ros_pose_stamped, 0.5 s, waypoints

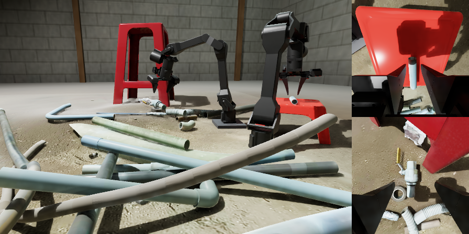R 345 -382 160, 25 -30 -92, -82 -56 -4, 86. L -207 -7 189, -2 9 -100, -88 48 6, 32. Camera 310 861 284, -4 -98 -22, -100 4 0
right_pose: {position: {x: 0.3454, y: -0.3824, z: 0.1597}, orientation: {x: 0.865, y: -0.461, z: 0.185, w: 0.073}}
right_gripper: {position: 0.0860}
left_pose: {position: {x: -0.2069, y: -0.0065, z: 0.1891}, orientation: {x: -0.508, y: 0.860, z: 0.044, w: 0.014}}
left_gripper: {position: 0.0316}

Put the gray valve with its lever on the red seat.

right_pose: {position: {x: 0.3497, y: -0.3820, z: 0.1465}, orientation: {x: 0.872, y: -0.457, z: 0.163, w: 0.059}}
right_gripper: {position: 0.0778}
left_pose: {position: {x: -0.2054, y: -0.0072, z: 0.2071}, orientation: {x: -0.509, y: 0.860, z: 0.036, w: -0.022}}
left_gripper: {position: 0.0327}
